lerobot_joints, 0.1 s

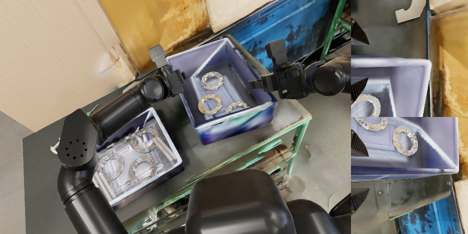R joints 46 -119 -42 -116 -133 16 -31, 559 -226 131, 68 21 -70, 15 -98 -14, 48. L joints 64 157 62 -82 157 10 54, 663 78 151, 65 1 -76, 13 -99 10, 48. Camera -3 -1 875, 56 12 -82, -16 -95 -25
{"right_j1.pos": 45.6, "right_j2.pos": -119.3, "right_j3.pos": -42.0, "right_j4.pos": -115.6, "right_j5.pos": -133.5, "right_j6.pos": 15.9, "right_j7.pos": -30.7, "right_grip.pos": 51, "left_j1.pos": 63.8, "left_j2.pos": 156.7, "left_j3.pos": 62.1, "left_j4.pos": -82.4, "left_j5.pos": 156.8, "left_j6.pos": 9.7, "left_j7.pos": 54.2, "left_grip.pos": 51}

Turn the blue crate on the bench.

{"right_j1.pos": 46.3, "right_j2.pos": -119.9, "right_j3.pos": -41.9, "right_j4.pos": -115.2, "right_j5.pos": -133.3, "right_j6.pos": 15.4, "right_j7.pos": -30.4, "right_grip.pos": 51, "left_j1.pos": 64.4, "left_j2.pos": 157.0, "left_j3.pos": 61.9, "left_j4.pos": -82.0, "left_j5.pos": 156.6, "left_j6.pos": 9.5, "left_j7.pos": 53.8, "left_grip.pos": 51}
